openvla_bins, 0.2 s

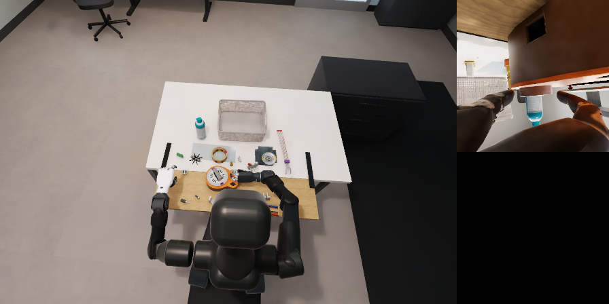R 38 123 1356, -56 -33 77, -80 45 -39, 45, tips -17 89 169, -16 154 178, -33 104 137, -39 104 115, -53 104 115. L -291 119 1220, 44 -1 90, 9 -99 -6, 48, tips 42 101 150, 42 172 146, 50 116 106, 63 116 91, 86 113 82. Camera 1286, 2 -52 -86

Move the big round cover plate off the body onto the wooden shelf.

135 130 112 126 125 134 196 128 128 128 128 128 128 128 128 128 128 128 128 128 128 128 149 127 132 129 122 151 134 128 131 127 128 123 128 128 128 128 128 128 128 128 128 128
